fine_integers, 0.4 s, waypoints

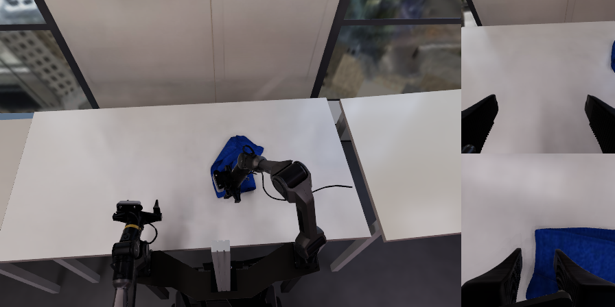R 259 -20 30, -10 38 -92, 97 22 -1, 33. L 174 282 143, 90 -3 -44, -3 -100 -1, 100. Camera -320 -13 1200, 55 -3 -84, -5 -100 0
25927,-2012,3033,-17477,-21901,-3371,3286,17360,28234,14283,26631,-573,16521,9960

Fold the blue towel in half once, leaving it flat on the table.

25848,-1693,2296,-17460,-21846,-3331,0,17361,28234,14285,26630,-572,16522,9960
